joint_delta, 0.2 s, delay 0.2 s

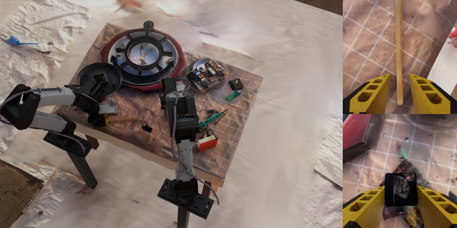R joints 35 111 63 -15 11 22, 367 -56 22, 47 11 -88, 20 -98 -1, 56. L joints -12 61 17 -29 18 45, 167 194 15, 22 -35 -91, -86 -50 -1, 36. Camera -401 -417 1281, 48 24 -84, 45 -90 0

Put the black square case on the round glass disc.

R500500502495500499459 L499404512480498499501
